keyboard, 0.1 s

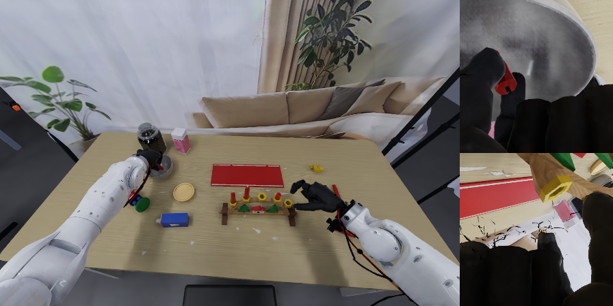R 222 566 297, -93 36 4, -3 3 -100, 38, tips 5 -123 206, 16 -164 197, -4 -128 129, 4 -129 100, 23 -132 101. L -347 662 526, 32 94 11, -33 0 94, 12, tips -6 151 189, 1 161 180, -21 138 96, -6 135 87, 10 128 81. Camera 708, -1 74 68, 100 1 0

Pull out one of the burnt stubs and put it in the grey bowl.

R> z4 L> r1 z12
